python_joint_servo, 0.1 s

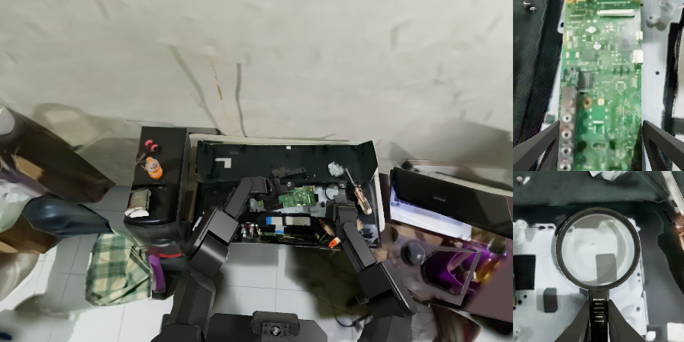R joints -35 26 41 -76 -39 -26 58, 564 -240 23, 54 0 -84, 2 -100 2, 16. L joints 54 0 -38 34 12 -56 -39, 578 -23 24, 17 -50 -85, -97 -21 -7, 71. Camera 54 39 1254, 46 3 -89, 7 -100 1
right.servo_j([-0.602, 0.459, 0.711, -1.319, -0.686, -0.455, 1.012])
right.gripper.move(0.016)
left.servo_j([0.948, -0.002, -0.657, 0.588, 0.205, -0.979, -0.686])
left.gripper.move(0.071)

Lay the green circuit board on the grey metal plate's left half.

right.servo_j([-0.593, 0.452, 0.714, -1.312, -0.683, -0.458, 1.012])
right.gripper.move(0.000)
left.servo_j([0.945, 0.010, -0.662, 0.570, 0.200, -0.972, -0.676])
left.gripper.move(0.030)
